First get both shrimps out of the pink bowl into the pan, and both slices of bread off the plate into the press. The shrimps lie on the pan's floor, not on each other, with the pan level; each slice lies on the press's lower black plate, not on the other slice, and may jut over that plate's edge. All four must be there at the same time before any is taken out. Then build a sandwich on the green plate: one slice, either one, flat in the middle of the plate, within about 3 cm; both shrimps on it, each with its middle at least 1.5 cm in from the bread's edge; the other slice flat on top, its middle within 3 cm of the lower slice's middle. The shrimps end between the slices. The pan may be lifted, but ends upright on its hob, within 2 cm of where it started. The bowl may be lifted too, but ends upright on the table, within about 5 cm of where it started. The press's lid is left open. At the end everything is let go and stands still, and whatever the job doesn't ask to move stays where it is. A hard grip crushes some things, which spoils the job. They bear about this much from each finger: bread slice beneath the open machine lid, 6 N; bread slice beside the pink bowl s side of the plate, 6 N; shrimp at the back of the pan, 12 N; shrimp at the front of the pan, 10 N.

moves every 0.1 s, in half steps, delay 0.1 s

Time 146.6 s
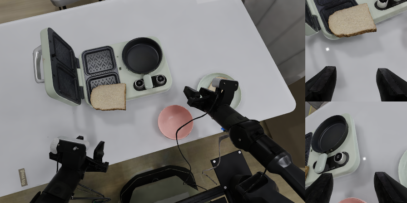C571 R529652310457556571584553510049 L453647265514572567596505474049

R421516482487502529500 L521470498521514484500
R419514482487502529500 L517478511516506485500
R422508484490502529500 L513482518514498485500
R420504486488502530500 L511484521512496487500
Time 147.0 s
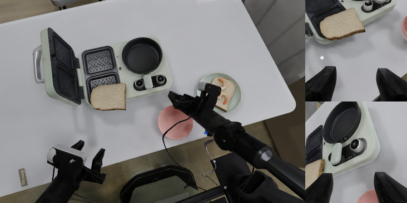C571 R517656307450556566577564504049 L454645263521570569594505466049

R417502486488504530500 L511484521512494487500
R420500486491502527500 L511484521512494487500
R420500486491506527500 L509484519511496488500
R417500483487508529500 L509486517508498491500
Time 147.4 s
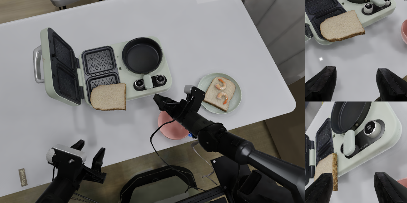C571 R503659304444554563566575494049 L455644264522567571595503468049

R427496484488508527500 L505490513505500494500
R426496486488512527500 L502496510
R422494484487514529500 L500498506
R434492485491512524500
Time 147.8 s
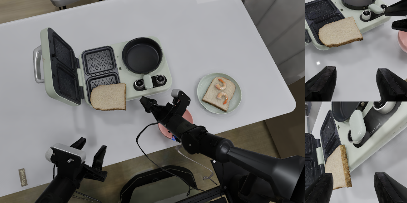C571 R492662303442553562555581483049 L456643265524565572595501468049

R439490487491514522500
R441488487492516520500
R444486486492514520500
R461482489498508514500
